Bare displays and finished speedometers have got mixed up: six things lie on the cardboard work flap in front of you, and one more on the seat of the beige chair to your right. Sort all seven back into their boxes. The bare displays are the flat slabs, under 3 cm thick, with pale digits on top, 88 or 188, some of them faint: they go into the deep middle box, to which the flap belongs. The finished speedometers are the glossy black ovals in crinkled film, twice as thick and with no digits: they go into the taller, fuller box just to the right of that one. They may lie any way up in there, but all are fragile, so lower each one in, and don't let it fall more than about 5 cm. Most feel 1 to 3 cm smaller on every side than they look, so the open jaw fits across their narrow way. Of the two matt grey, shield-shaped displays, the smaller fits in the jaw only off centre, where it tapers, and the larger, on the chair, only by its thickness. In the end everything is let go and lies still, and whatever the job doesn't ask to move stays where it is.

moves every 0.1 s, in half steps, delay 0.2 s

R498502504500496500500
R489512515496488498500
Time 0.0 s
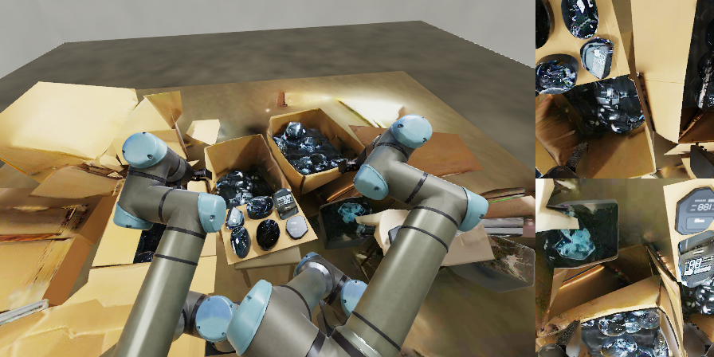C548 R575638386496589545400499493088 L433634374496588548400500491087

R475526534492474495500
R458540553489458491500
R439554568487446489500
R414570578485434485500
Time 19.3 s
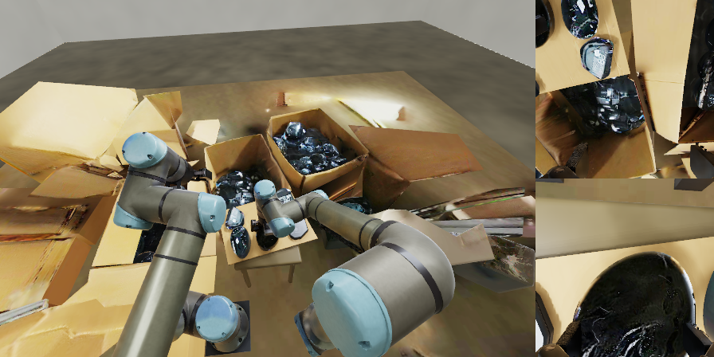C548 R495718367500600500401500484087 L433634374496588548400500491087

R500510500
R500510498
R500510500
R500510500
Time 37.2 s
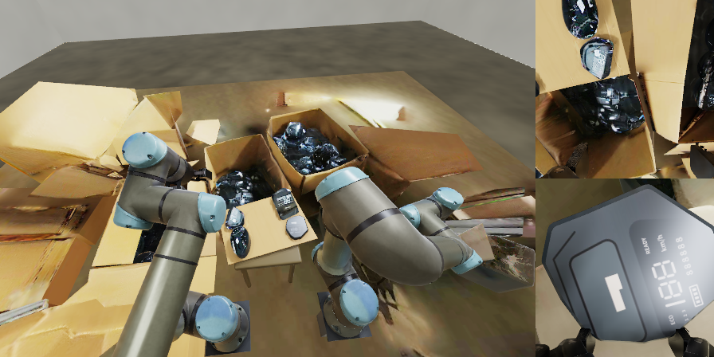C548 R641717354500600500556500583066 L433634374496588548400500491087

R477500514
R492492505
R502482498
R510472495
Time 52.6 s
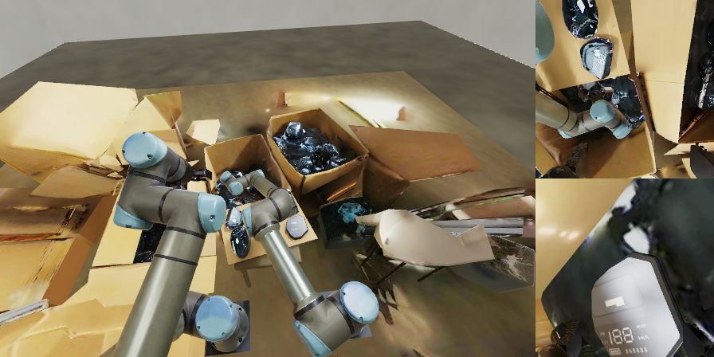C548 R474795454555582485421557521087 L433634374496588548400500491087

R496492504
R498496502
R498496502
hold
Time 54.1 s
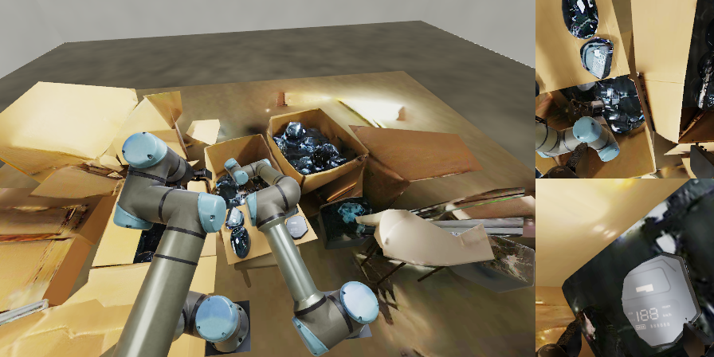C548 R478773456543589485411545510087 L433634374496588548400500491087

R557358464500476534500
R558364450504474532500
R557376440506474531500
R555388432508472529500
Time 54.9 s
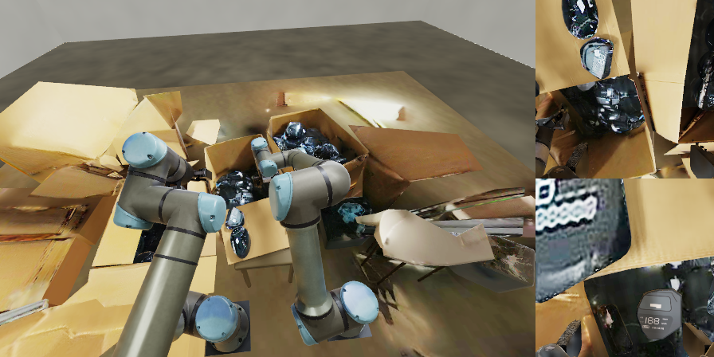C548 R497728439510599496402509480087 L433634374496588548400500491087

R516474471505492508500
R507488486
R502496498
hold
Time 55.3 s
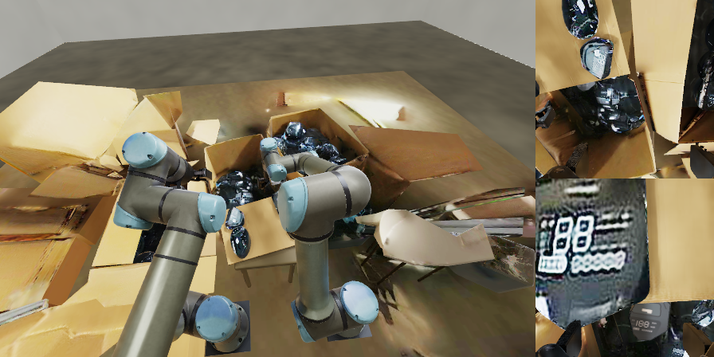C548 R501721431503600500404503473087 L433634374496588548400500491087

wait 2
R521496485500498500500
R562492448500496502500
R597492411500494506500
R589494412500496506500
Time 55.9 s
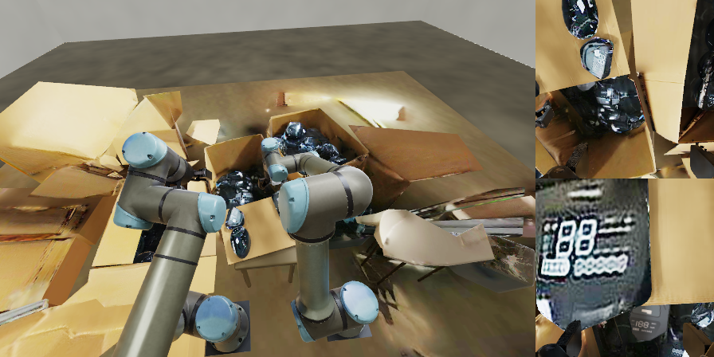C548 R503721430503600500404503472087 L433634374496588548400500491087

R548498451
R513500487
hold
hold
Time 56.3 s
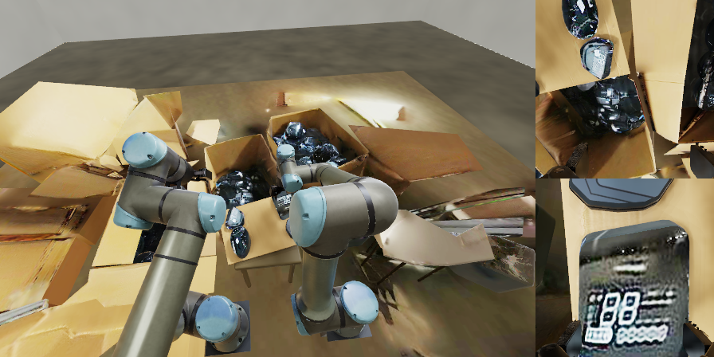C548 R516720417500600500405500470087 L433634374496588548400500491087

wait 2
R503508492
R505516486
R505524480
R505522482500498500500
R505518486
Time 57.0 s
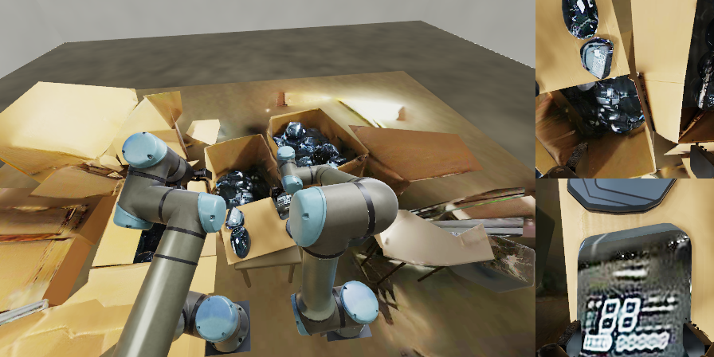C548 R516722416500600500405500470087 L433634374496588548400500491087

R505514490
R502510496
R500510496
R500508498
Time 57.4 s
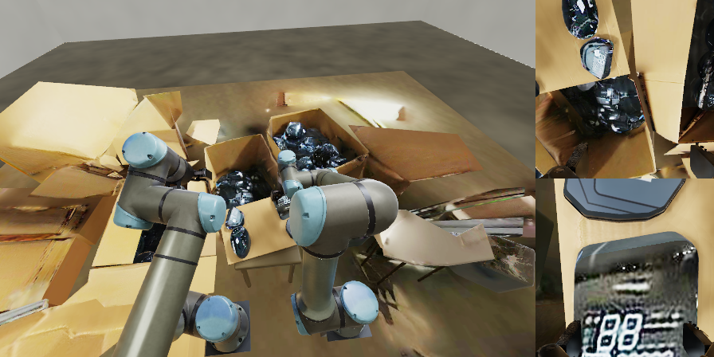C548 R517725414500600500405500469087 L433634374496588548400500491087

R500508498
R500508500
R500510500
R500510498
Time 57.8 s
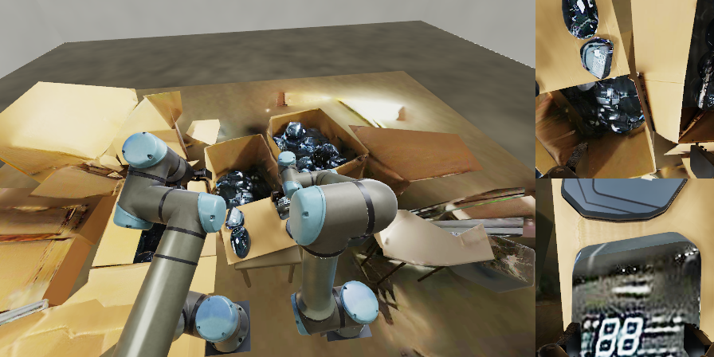C548 R517726414500600500405500469087 L433634374496588548400500491087

R500510498
R500510498
R500510500
R500508498
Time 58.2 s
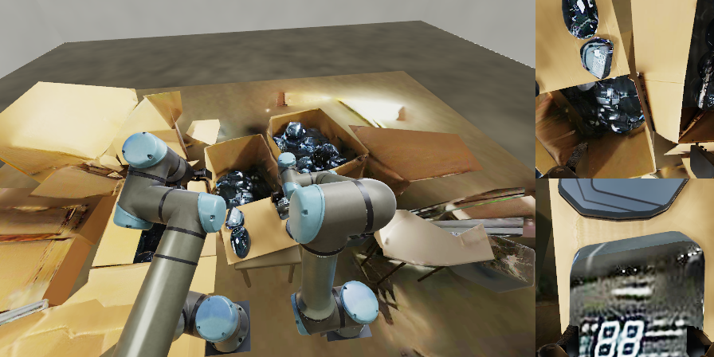C548 R517728414500600500405500469087 L433634374496588548400500491087

R500508498
R500506498500500500460
R500504500500500500460
R500502500500500500460
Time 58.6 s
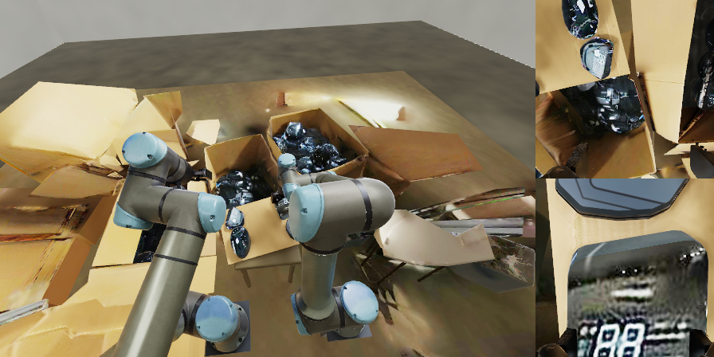C548 R517729413500600500405500469087 L433634374496588548400500491087

R500500500500500500460
R500500500500500500460
R500500500500500500460
hold
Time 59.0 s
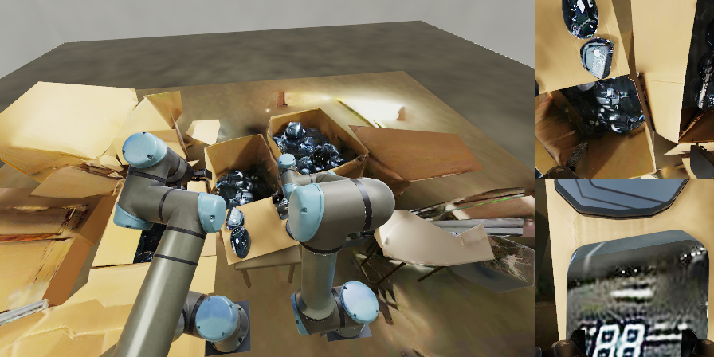C548 R517729414500600500405500469074 L433634374496588548400500491087

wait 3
R500488500
R500476500
R500472500
R500468502
R500468500
R500468502
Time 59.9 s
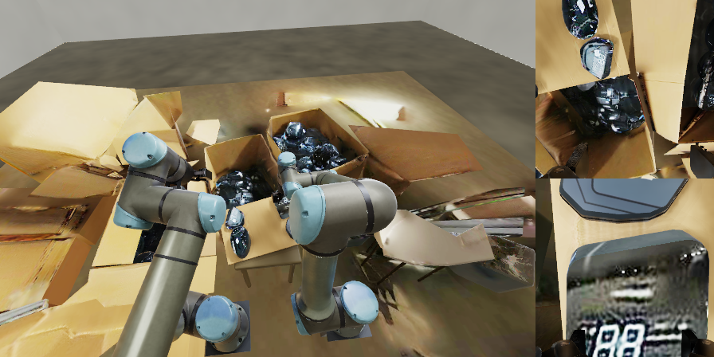C548 R517726413500600499405500469074 L433634374496588548400500491087

R500480502
R500490502
R500496500
hold
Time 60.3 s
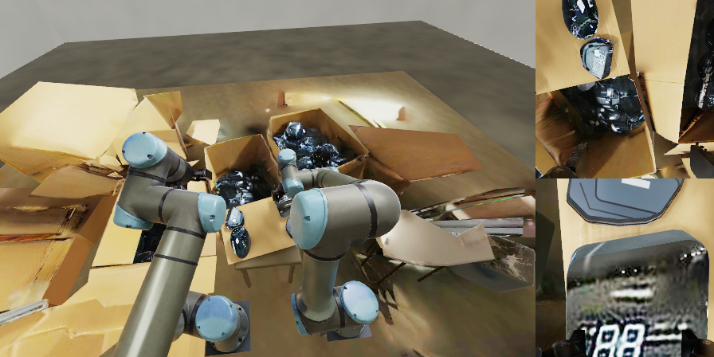C548 R517722413500600499405500469074 L433634374496588548400500491087

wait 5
R493498512
R475496540500502500490
R446494578502506498490
R420496606502510498490
R401498619502510498490
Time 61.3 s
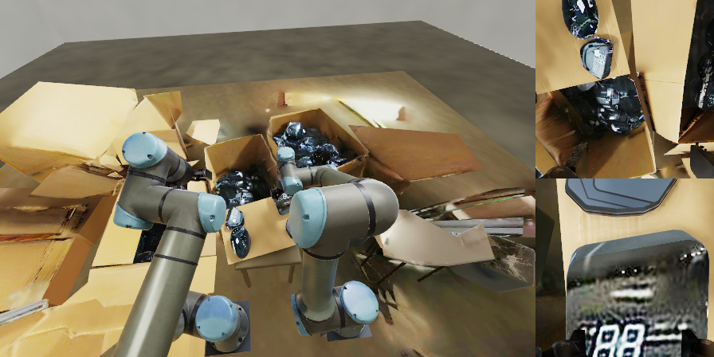C548 R514721418500600500405500470074 L433634374496588548400500491087

R393504619502510498490
R394510605502510498490
R408514580502508498490
R438512550
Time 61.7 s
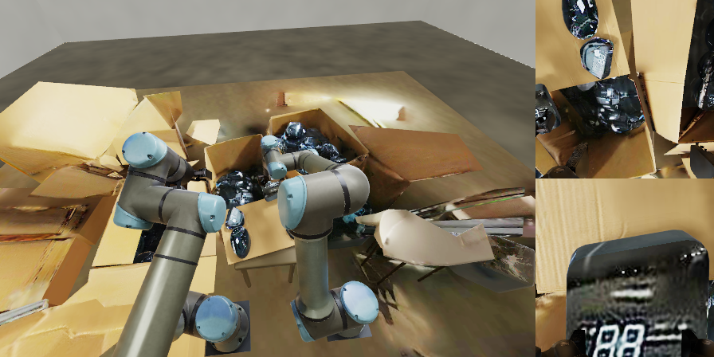C548 R497720438501600502403501476074 L433634374496588548400500491087

R470508522
R494504506
hold
hold
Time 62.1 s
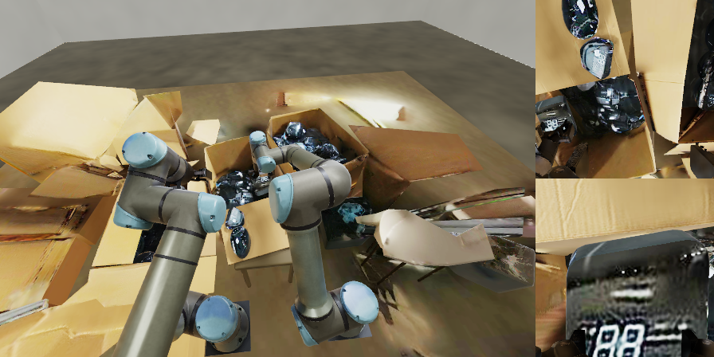C548 R487722447501600503402502478074 L433634374496588548400500491087

hold
R495510508500502500490
R480530529
R460562557502504500490
R438598580502506500490
R425632593502508498490
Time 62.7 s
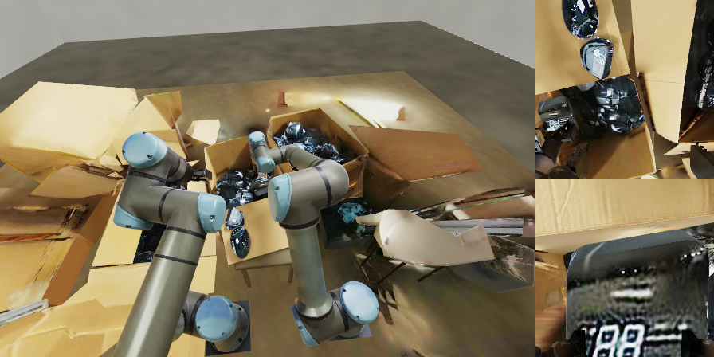C548 R485725450502600503402502479074 L433634374496588548400500491087

R415662594502508498490
R410684586502508498490
R411700570502508500490
R416702552502508500490
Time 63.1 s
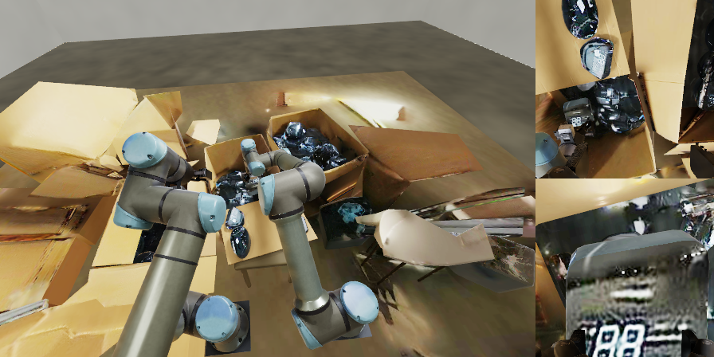C548 R471749466502600504401503484074 L433634374496588548400500491087

R427696533502508500490
R441672516502506500490
R458636505500506500490
R474586500
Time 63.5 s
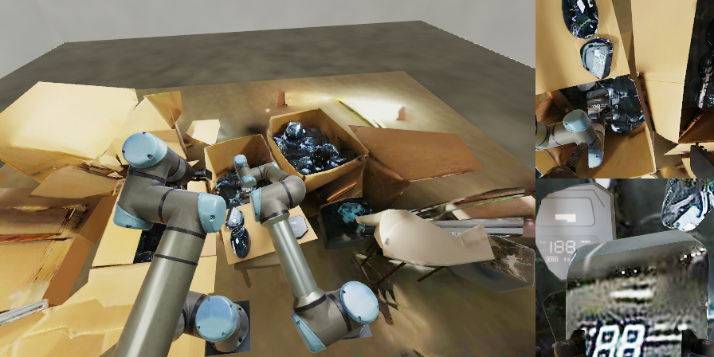C548 R457784475503600506401503489074 L433634374496588548400500491087

R488540499
R498512498
hold
hold
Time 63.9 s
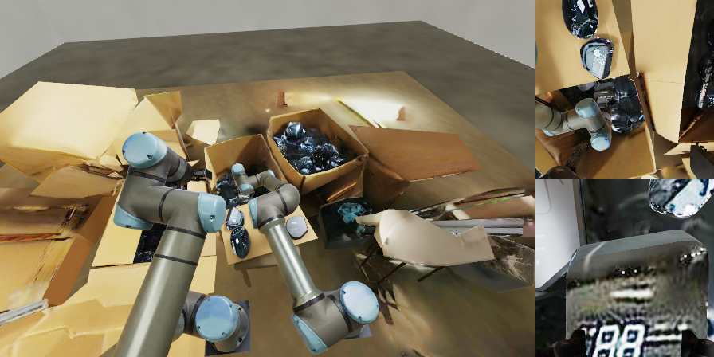C548 R452798475503600506400503491074 L433634374496588548400500491087

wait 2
R500500500502500500514
R500500500502500500514
R500498500500500500514
R498494504500500500511
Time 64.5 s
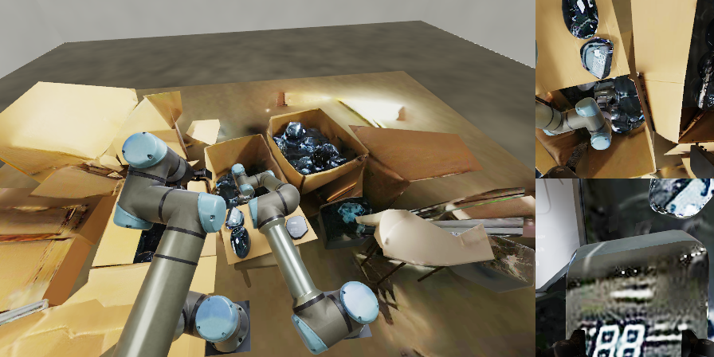C548 R452799475503600506400503491075 L433634374496588548400500491087

R498496502
hold
hold
hold
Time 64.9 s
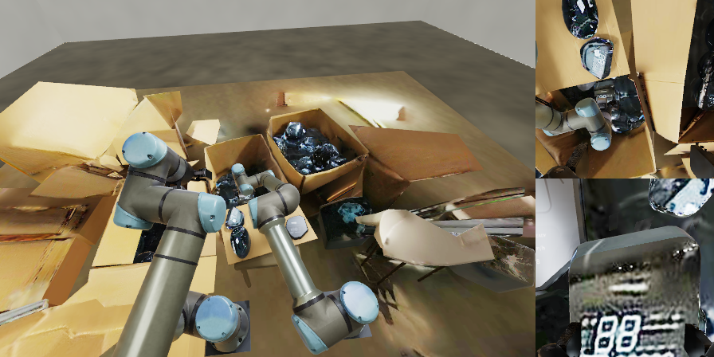C548 R452798475503600506400503491087 L433634374496588548400500491087

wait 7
R504492500
R512468501
R526434498
R544400495
R559372484
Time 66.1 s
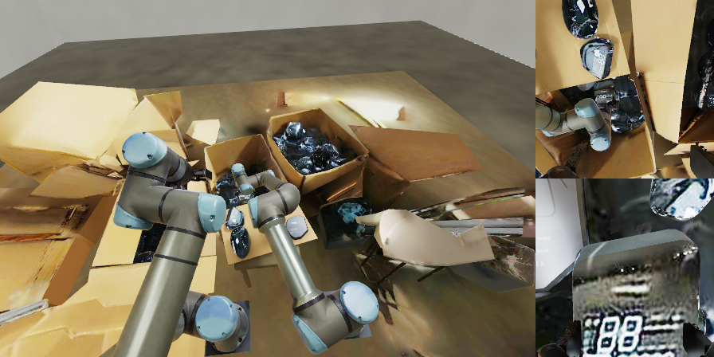C548 R453796475503600506401504491087 L433634374496588548400500491087

R572352473
R583336456500502500500
R593332439
R600332417500504500500
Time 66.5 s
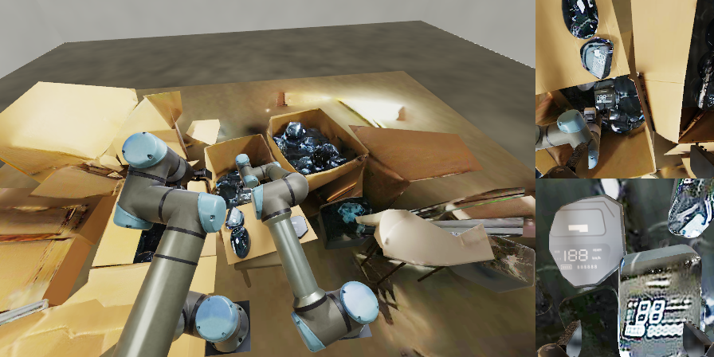C548 R464773471503600506401504491087 L433634374496588548400500491087

R606340399
R607354381
R604372371
R596392367502502502500
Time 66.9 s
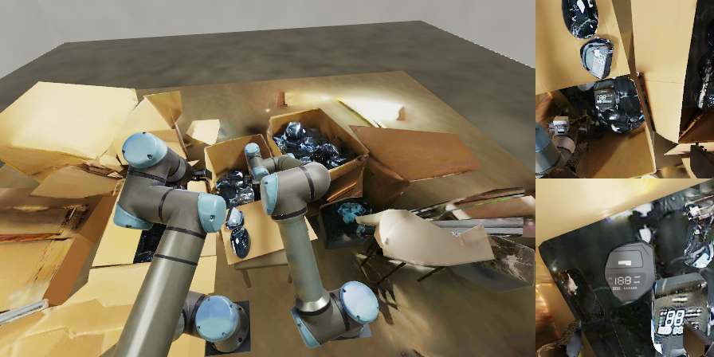C548 R482743456504600506400504493087 L433634374496588548400500491087

R586412370
R573434377
R560452394
R544468417500502500500
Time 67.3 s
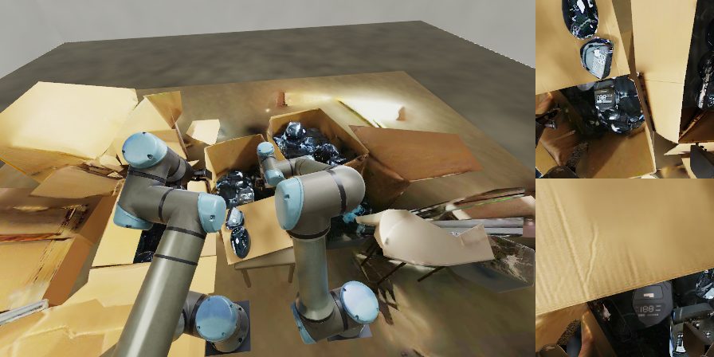C548 R499724432503600506400503493087 L433634374496588548400500491087

R528482450
R512494477
R504500494
hold
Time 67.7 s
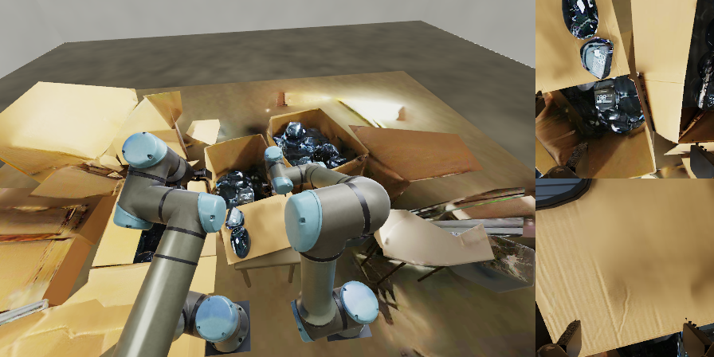C548 R506719419503600506400503494087 L433634374496588548400500491087

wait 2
R519500485498502500500
R558496444496508502500
R602494389492516503500
R621498350492520505500
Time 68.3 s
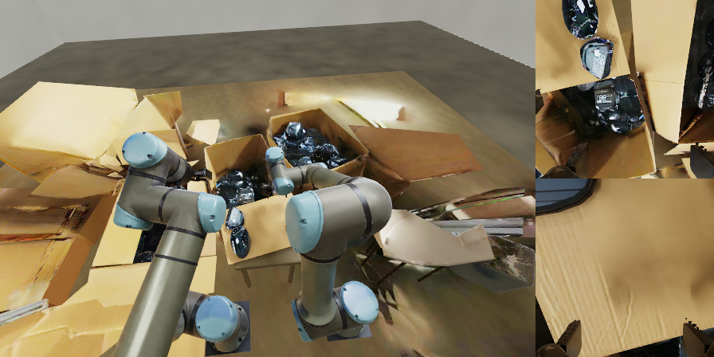C548 R508719417503600506400503495087 L433634374496588548400500491087

R607508349492520505500
R570512389496514504500
R530508448498506502500
R507502486
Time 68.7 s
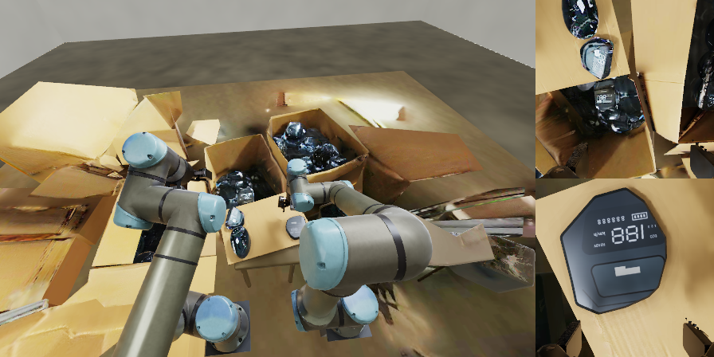C548 R527719392501600500400501506087 L433634374496588548400500491087

hold
hold
hold
R498510496
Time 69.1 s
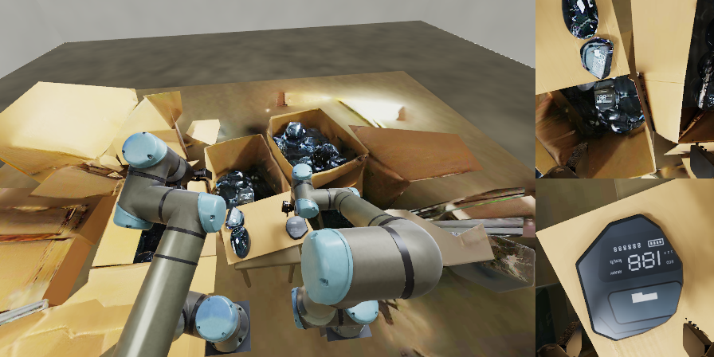C548 R530720388500600500400500508087 L433634374496588548400500491087

R498520494
R497528490500498500500
R497528490
R499520492
R500514496
R500510498
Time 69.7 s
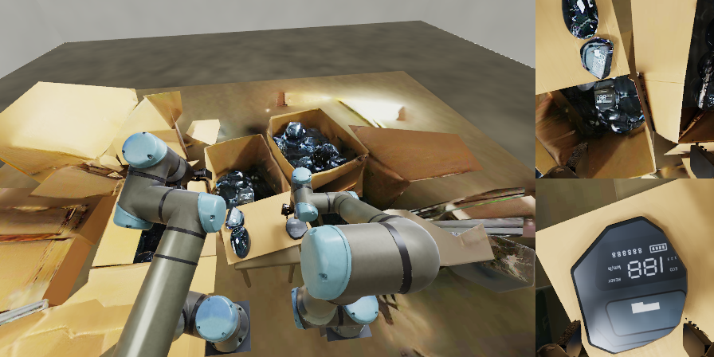C548 R529724387500600500400500507087 L433634374496588548400500491087

R500510498
R500510500
R500510500
R500510500
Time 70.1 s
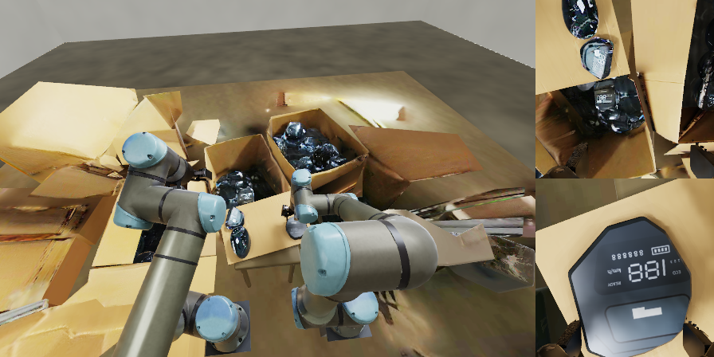C548 R529725387500600500400500507087 L433634374496588548400500491087

R500510498
R500510498
R500510498
R500510500
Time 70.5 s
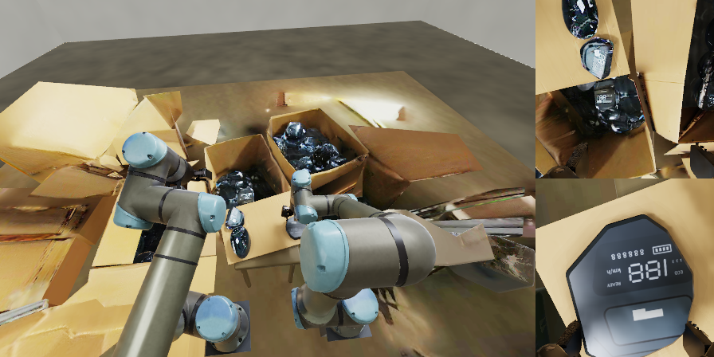C548 R529727387500600500400500507087 L433634374496588548400500491087

R500510500
R500510500
R500510498
R500506498498498500460
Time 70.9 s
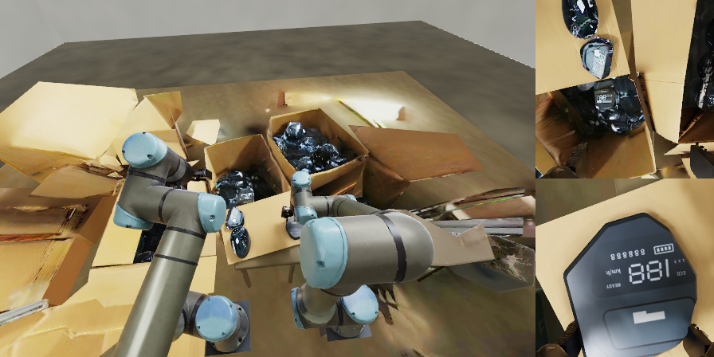C548 R529728387500600500400500507087 L433634374496588548400500491087

R500504498498498500460
R500502500500500500460
R500502502500500500460
R500502500500500500460
